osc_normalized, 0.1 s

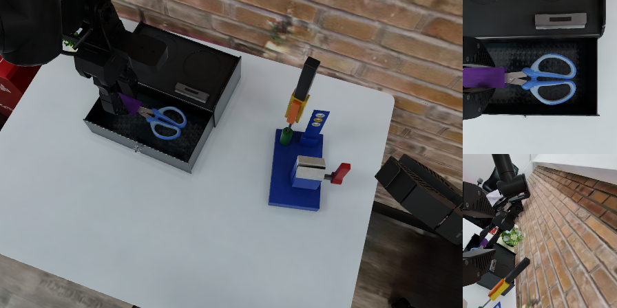R 370 -97 382, 46 87 -21, 54 -46 -71, 45. L 456 358 91, -1 1 -100, -100 3 1, 28. Camera 174 15 771, 35 14 -93, 38 -93 0

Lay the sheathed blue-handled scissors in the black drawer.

[0.003, -0.002, 0.001, 0.000, 0.000, 0.000, 0.16, 0.002, -0.002, 0.004, 0.000, 0.000, 0.000, 1.00]
